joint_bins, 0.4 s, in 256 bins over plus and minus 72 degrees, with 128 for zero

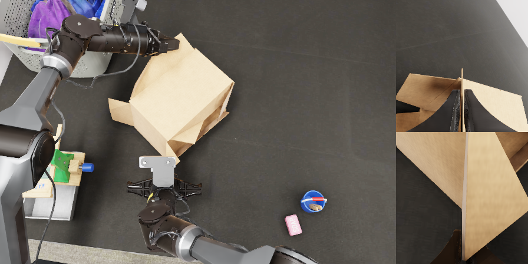R joints 71 126 -80 -55 43 104, 282 86 46, 62 9 -78, 9 -99 -4, 3. L joints -2 135 -115 -64 58 48, 559 103 177, 37 -78 -51, -53 -63 57, 3. Camera 85 -12 854, 36 4 -93, 12 -99 0

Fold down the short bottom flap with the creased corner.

126 126 134 119 123 130 0 128 128 128 128 128 128 0
